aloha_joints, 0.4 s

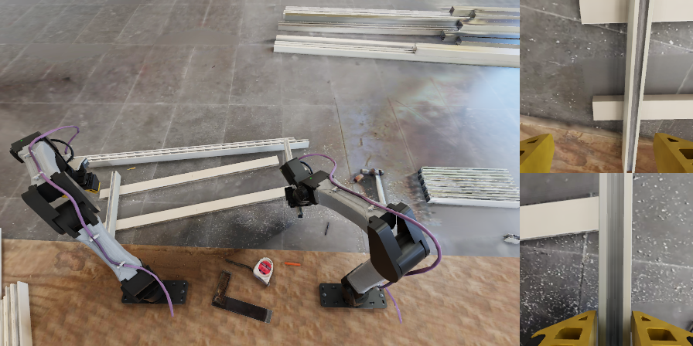R joints 34 88 60 -42 12 25, 297 -152 102, 39 1 -92, 11 -99 4, 18. L joints 44 121 115 -84 0 30, 293 591 141, 0 -1 -100, 23 -97 1, 62. Camera -156 -41 910, 57 3 -82, 2 -100 -2
[0.760, 2.119, 2.000, -1.461, 0.003, 0.529, 0.67, 0.590, 1.541, 1.042, -0.725, 0.216, 0.436, 0.19]

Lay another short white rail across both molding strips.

[0.760, 2.119, 2.000, -1.461, 0.003, 0.529, 0.66, 0.674, 1.567, 0.941, -0.547, 0.182, 0.398, 0.00]
